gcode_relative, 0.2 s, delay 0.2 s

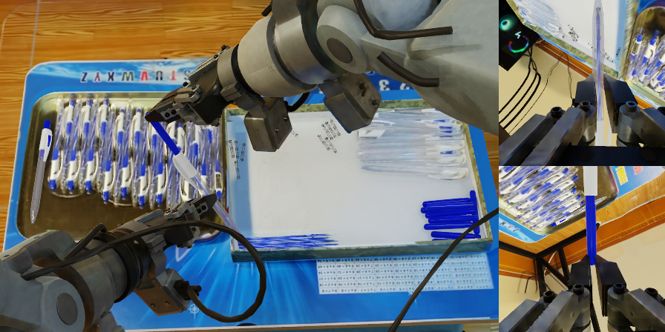R 580 79 202, 14 71 -69, -90 38 22, 6. L 526 25 109, 68 -50 -53, 10 79 -61, 9. Camera 88 -18 916, 51 0 -86, -1 -100 0

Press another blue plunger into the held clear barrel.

T1 G91 G1 X-3.5 Y-3.5 Z-5.8 A0.0 B0.0 C0.0 S0.0
T2 G91 G1 X0.0 Y0.0 Z0.0 A0.0 B0.0 C0.0 S0.0
